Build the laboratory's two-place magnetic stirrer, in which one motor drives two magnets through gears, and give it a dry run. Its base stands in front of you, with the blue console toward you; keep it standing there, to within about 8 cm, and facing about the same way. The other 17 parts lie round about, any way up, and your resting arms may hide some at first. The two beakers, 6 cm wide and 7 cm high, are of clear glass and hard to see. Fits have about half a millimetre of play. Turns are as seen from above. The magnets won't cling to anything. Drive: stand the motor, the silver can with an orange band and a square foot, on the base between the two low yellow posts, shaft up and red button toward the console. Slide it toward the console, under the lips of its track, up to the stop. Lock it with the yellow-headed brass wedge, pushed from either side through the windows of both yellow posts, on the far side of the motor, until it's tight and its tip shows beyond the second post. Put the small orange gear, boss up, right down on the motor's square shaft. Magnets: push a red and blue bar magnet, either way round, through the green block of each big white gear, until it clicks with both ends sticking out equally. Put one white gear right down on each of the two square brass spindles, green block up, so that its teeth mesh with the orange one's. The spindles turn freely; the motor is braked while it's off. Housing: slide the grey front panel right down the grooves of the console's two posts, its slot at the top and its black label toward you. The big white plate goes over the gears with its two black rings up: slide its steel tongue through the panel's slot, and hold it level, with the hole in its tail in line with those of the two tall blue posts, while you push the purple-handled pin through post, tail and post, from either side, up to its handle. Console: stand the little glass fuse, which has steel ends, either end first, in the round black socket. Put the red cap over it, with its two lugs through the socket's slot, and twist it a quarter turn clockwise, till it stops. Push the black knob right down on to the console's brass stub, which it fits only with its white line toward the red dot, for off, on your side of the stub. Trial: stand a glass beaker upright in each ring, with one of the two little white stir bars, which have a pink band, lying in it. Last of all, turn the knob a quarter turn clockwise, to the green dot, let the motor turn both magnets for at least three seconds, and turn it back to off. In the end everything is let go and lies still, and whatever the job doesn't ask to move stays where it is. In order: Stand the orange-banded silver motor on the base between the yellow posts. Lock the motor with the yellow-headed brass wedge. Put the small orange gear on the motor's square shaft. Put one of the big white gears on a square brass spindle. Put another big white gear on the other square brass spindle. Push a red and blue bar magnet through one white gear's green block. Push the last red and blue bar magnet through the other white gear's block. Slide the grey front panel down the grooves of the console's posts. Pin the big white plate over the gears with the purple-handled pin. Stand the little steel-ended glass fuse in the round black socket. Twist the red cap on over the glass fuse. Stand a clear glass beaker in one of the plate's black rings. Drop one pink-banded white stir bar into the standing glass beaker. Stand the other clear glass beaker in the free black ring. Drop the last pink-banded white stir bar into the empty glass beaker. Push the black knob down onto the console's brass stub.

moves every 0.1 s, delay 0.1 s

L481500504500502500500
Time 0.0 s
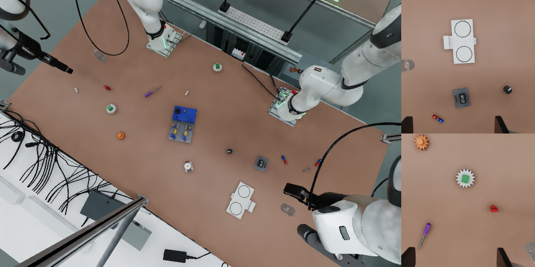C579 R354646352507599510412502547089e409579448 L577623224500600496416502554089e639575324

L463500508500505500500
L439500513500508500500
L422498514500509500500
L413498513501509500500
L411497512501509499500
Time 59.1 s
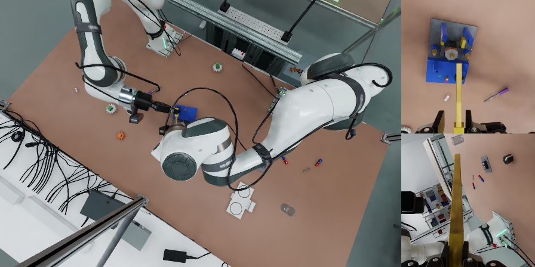C579 R477659307594528478485587547017e416586430 L477654290482588544402482496027e602599302

R487472501486497512490 L591494485495496497500
R476461502478493520490 L601501487494495497500
R467455503473491525490 L604505488493494497500
R456468502470489528490 L605508489492493497500
R448485501470487528490 L604508488492493497500
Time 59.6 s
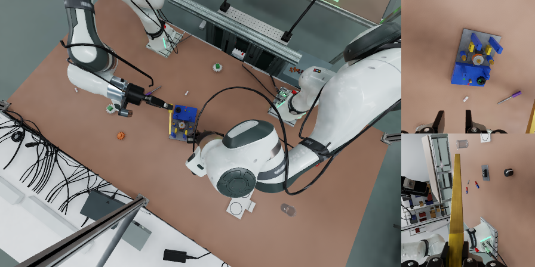C579 R470649309589539477466591525017e417582436 L505649282482589542402483493027e621583311

R449516500471485528490 L602507488492493497500
R453539498473483528490 L600505489493493497500
R460559497475481528490 L599503490494493497500
R466569498477479528490 L597502491495494498500
R470573497478477527490 L596501492495494498500
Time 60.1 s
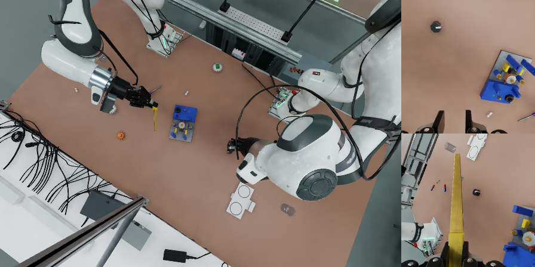C579 R453654311575561475435574482017e417580442 L541650273482592534402486485027e637575333

R472574496480476527490 L594501493496494498500
R474574494481474527490 L593501490496495498500
R476574493483472527490 L592501486496495497500
R477573493484471526490 L590502476496496495500
R477573493486470525490 L587503467496496494500
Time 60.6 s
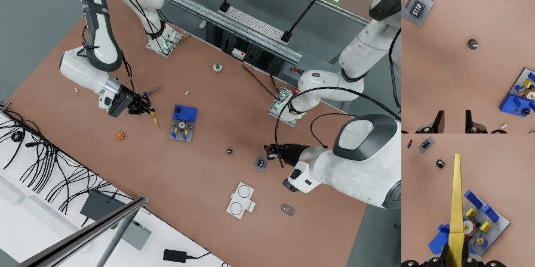C579 R442680313558579479427539444017e417582438 L574650266480593529404486478027e644574348

R476573493488468524490 L580512464497497494500
R476573493490467523490 L574520464498497494500
R477571492492468521490 L564541473499497494500
R478570491493468520490 L554559479499497493500
R484564490495474515490 L548575489499497493500
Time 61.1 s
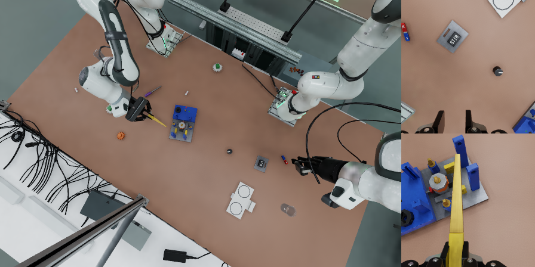C579 R432705315539591486448509415017e415587429 L601656253481595525405489471027e646574349

R491558488497481511490 L545583497500498493500
R497551486498488507490 L546584503500498493500
R501546485499493504490 L547583506500498493500
R504543484499496502490 L547582507500498494500
R505542483499497501490 L547581508500498494500
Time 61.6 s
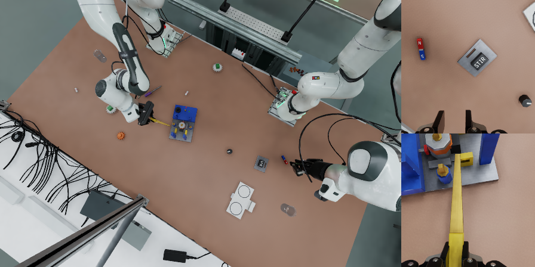C579 R429724316530595490465502406017e414593420 L616686251484596523407493464027e646574343

R505539483 L546581510501498494500
R506537483 L545581511501498494500
R505527484 L541575510502499495500
R504519485 L537569510502499495500
R503512486 L526546506502501496500
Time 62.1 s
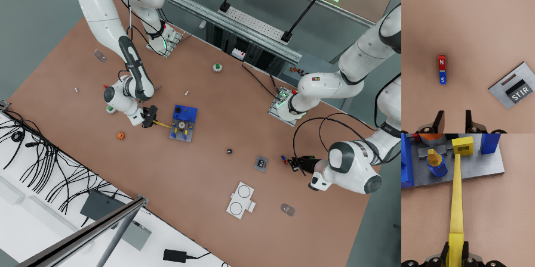C579 R430734315530595491465502406017e414598414 L630715255486596522410497457027e646574332

R503508487 L517526503501503497500
R503507487 L510509500501504497500
R503508488 L507501498500504497500
R503508490 L507498498499504497500
R503508493 L507498498499503498500
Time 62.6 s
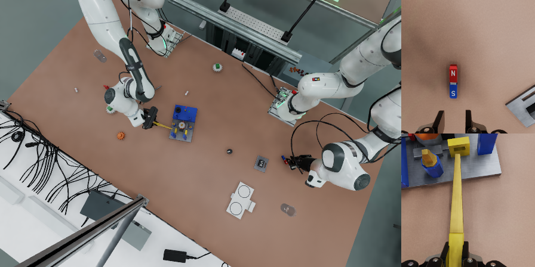C579 R430735313530595490466501406017e414599413 L634725257487596524410499456027e646575323

R501505495 L505499499
R500502498 L504499499
R499498500 L503499500
R499497501
R499496502
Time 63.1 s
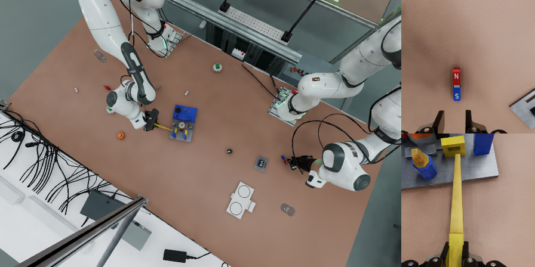C579 R431737311530595490467501405017e413602411 L635725256489597524409500459027e646575323

R499497503
R499497503
R499497503
R500498503
R500498503
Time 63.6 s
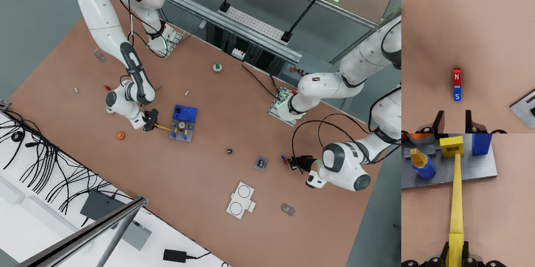C579 R431737311530595490467500406017e413602411 L635725256489597524409500458027e646575323

R500498503
R500498503
R500498503
R500498503
R500498504
R500499504
R500499504
R500500502
hold
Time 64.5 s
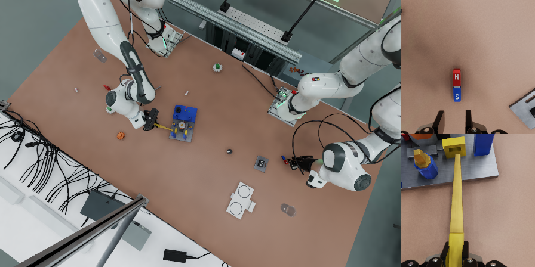C579 R431737311530595490467500406017e413601412 L635724256489597523409500458027e646575323

hold
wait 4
R501501498500499500490
R503502496500498500490
R506502496
R509502495
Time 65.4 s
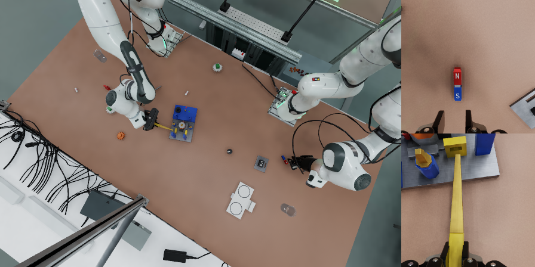C579 R431737312530595490467501405017e413601412 L636724256489597523409500458027e646575323

R511502494
R512502494
R513502493
R513503493
R513503492
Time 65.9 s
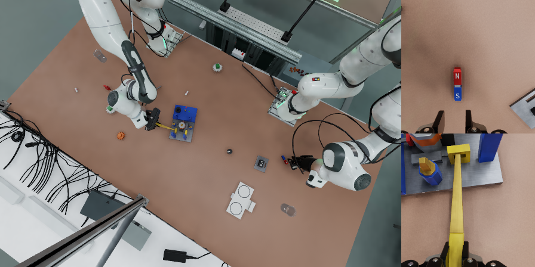C579 R433736312530595491468501405017e413601412 L636724256489597523409500458027e646575323

R512503492
R512503492
R512503492
R512504492
R511504492
R510505492
R510505492
R509506492
R509507492
R508507492
R507508492
R507509492
R507509493
R506510493
R506510493
R505511493
R505512493
R505512493
R504513493
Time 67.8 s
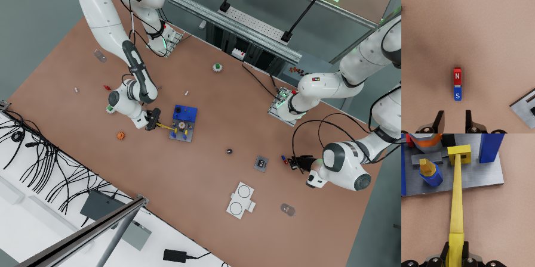C579 R434737312530595491468501405017e414601412 L636724256489597523409500458027e646575323

R504512492
R503512492
R503511491
R503510491
R504510490
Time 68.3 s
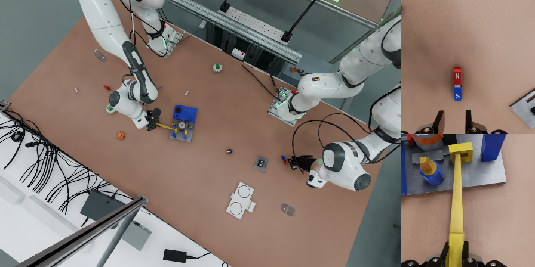C579 R434738312530595492468502405017e414602411 L636724256489597523409500458027e646575323

R504509490
R500500500500500500490
R500500500
R498499502
R497498502
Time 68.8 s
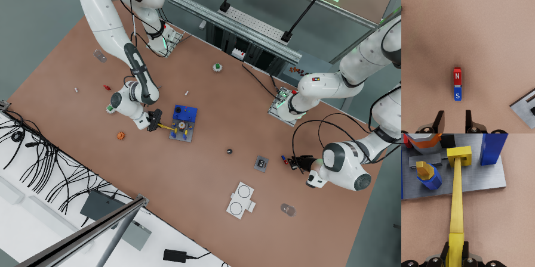C579 R435739311530595492469501405017e414603410 L636724256489597523409500458027e646575323

R497498502
R497498502
R497498502
R497498502
R497498502
R497498502
R497498502
R498498502
R500498502
R501498502
R501498502
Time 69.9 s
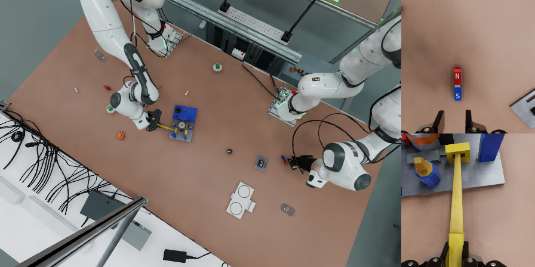C579 R434739311530595492468501405017e414603410 L636724256489597523409500458027e646575323

R501498502
R501498502
R501498502
R501498502
R501498502
R500498501
R500498501
R500498501
R500498501
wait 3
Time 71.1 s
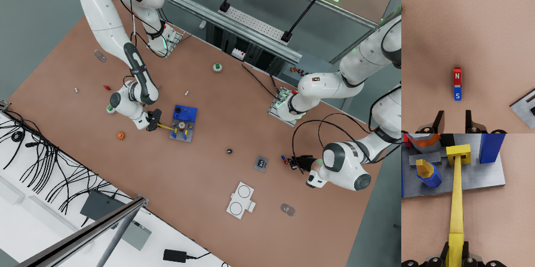C579 R435738311530595492468502405017e414602410 L636724256489597523409500458027e646575323

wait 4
R500501498497499501490
R500500495495498503490
R501499495497497502490
R502499495500496502490
R501500496503497501490
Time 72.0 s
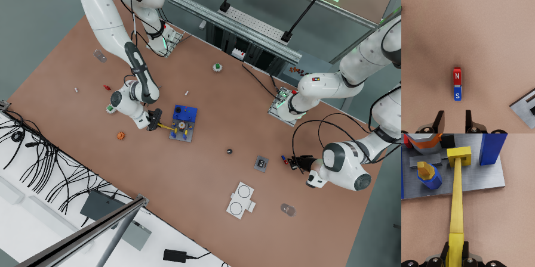C579 R435738311529595491468500405017e415602411 L635724256489597523409500458027e646575323

R501500495505498500490
R502500494503498501490
R503502493499499503490
R505504491496498504490
R505504491494497505490
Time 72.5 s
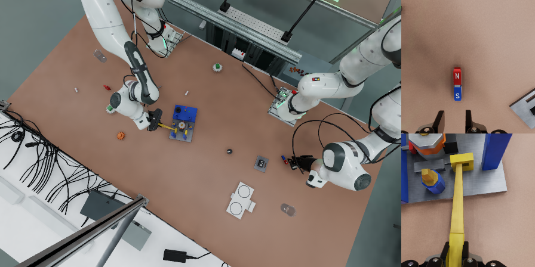C579 R437736311530595493469503405017e415602411 L635724256489597523409500458027e646575323

R504505491497497504490
R502505493501496503490
R500504493504497502490
R502505493506498501490
R504506493503498502490
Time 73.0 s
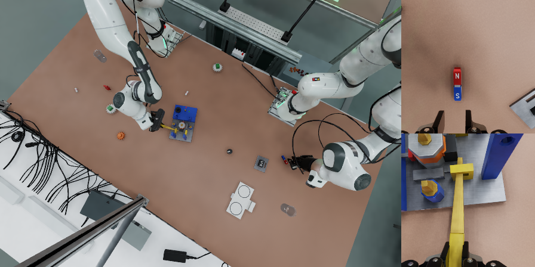C579 R439736310529595493471501404017e417602411 L635724256489597523409500458027e646575323

R505508491499499503490
R507508490496498503490
R509508489494497504490
R511507488497496503490
R512506489500495502490
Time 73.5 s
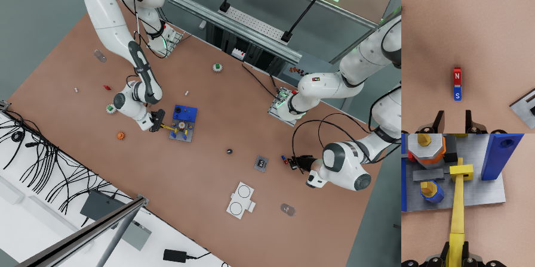C579 R440736310528596492472501404017e417602410 L635724256489597523409500458027e646575323

R513506490503496501490
R515506490505497500490
R517507489502498501490
R519507488499498501490
R521507487496497502490
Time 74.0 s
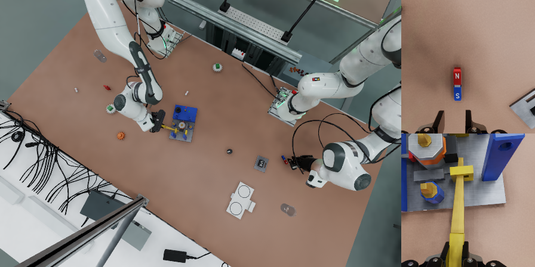C579 R440735309527596495473502404017e418602410 L635724256489597523409500458027e646575323

R500500500500500500490
R500500500
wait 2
R499503499500501498490
R499506498499502496490
R499506498499502496490
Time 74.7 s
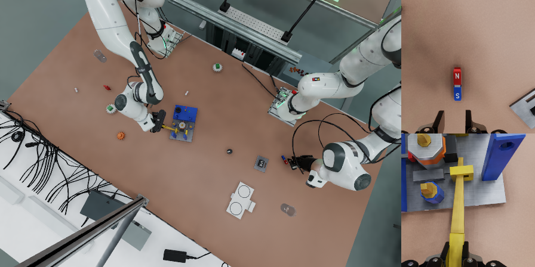C579 R440735309527596494473502404017e418602410 L635724256489597523409500458027e646575323

R498508496498502495490
R497510495497502495490
R497511494497501496490
R495510492495499497490
R495509492493497499490
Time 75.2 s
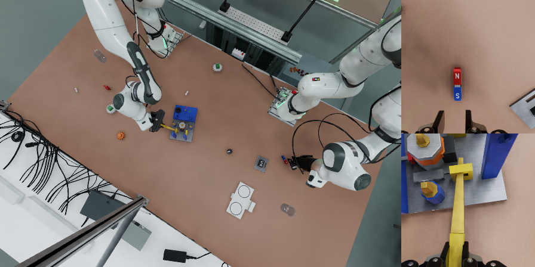C579 R440736310531595493469503405017e416602410 L635724256489597523409500458027e646575323

R496509492496497499490
R497508493499496498490
R497508494502497497490
R497508495504498497490
R497508493501498498490
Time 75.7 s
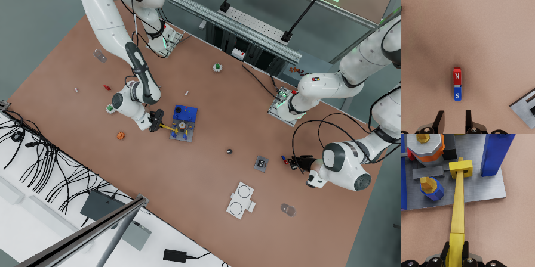C579 R439736311531595493470503405017e415602410 L635724256489597523409500458027e646575323

R497508490497499499490
R498509490497499499490
R499509490497499499490
R499509490497498499490
R499509490497498499490
R499509490497498499490
R499509492
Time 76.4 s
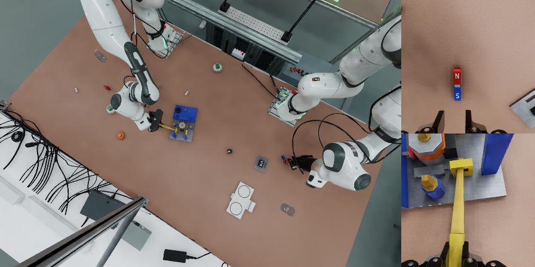C579 R438736310532595493470503405017e414603410 L635724256489597523409500458027e646575323

R499508493
R500506494
R500504495
R501501496
R501499498
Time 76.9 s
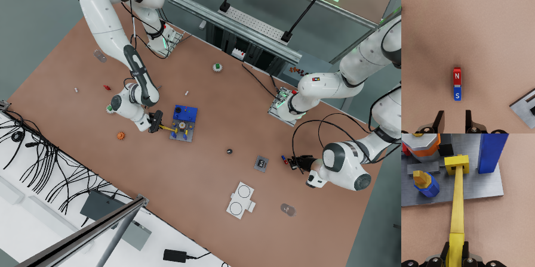C579 R438739309533594492471502404017e413605409 L635724256489597523409500458027e646575323

R501498498
R501498499
R501498499
R501499499
R501499499
R501497499500500502490
R501495500
R501494499498499504490
R502493499496499506490
R503493498499498506490
R505494499501498504490
R508494500504499503490
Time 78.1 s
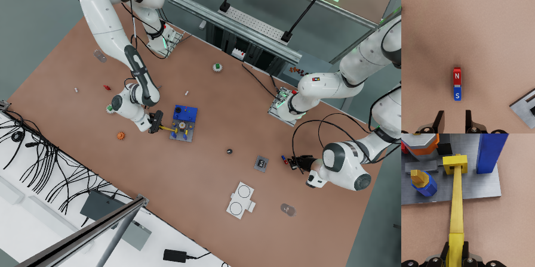C579 R438738308531595491474500404017e413605408 L635724256489597523409500458027e646575323

R510494501507500502490
R510495501504501503490
R506498502501502504490
R502500503498501505490
R500500502496500506490
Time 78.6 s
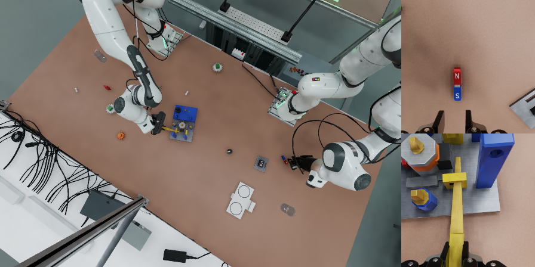C579 R442737306532595493475502403017e415605408 L635724256489597523409500458027e646575323

R499500502499499505490
R499499502502498504490
R499499503505499504490
R500499503507500503490
R501499503504501504490
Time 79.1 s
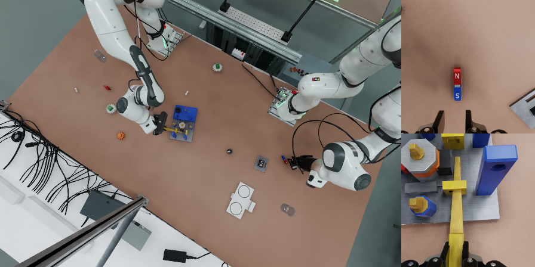C579 R444737305531595493477501403017e416606407 L635724256489597523409500458027e646575323

R501500503501502505490
R501500503498501505490
R501499502495500506490
R499500502498499505490
R499499502501498504490
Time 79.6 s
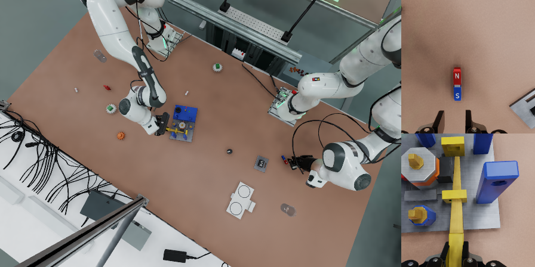C579 R447737305530595493477500403017e417607407 L635724256489597523409500458027e646575323

R500498502504499503490
R500498502506500503490
R501499502504500503490
R502499502500500504490
R501499502499500504490
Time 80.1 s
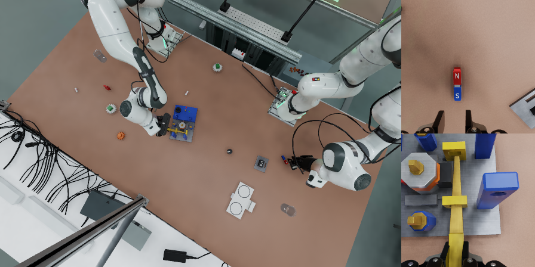C579 R449737304531595496479502402017e418608406 L635724256489597523409500458027e646575323

R499499502499501504490
R496499503500501504490
R495499503500501504490
R495499503500501504490
R495499503500501504490
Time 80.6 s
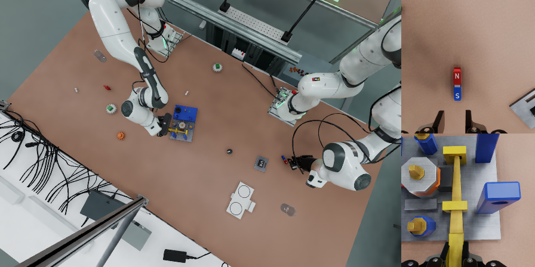C579 R450737304530595495480501402017e419608406 L635724256489597523409500458027e646575323

R495499503500501504490
R495499503500501503490
R495498503
R495498503
R495498503
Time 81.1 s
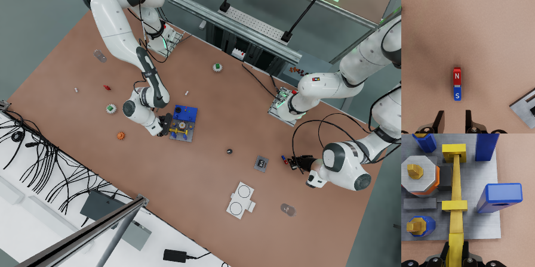C579 R450737304528596495479501402017e420607406 L635724256489597523409500458027e646575323

R496498503
R496498503
R497498502
R499499502
R501499502
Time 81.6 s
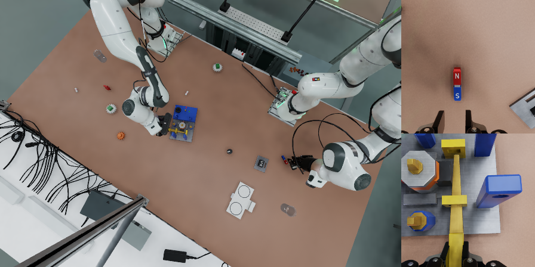C579 R448737304527596495479500402017e420607406 L635724256489597523409500458027e646575323

R505499501
R507500500500498498490
R508500500502498497490
R508500500504499497490
R508500500502500497490
R508500500500500497490
R508501499497500497490
R509501499495499498490
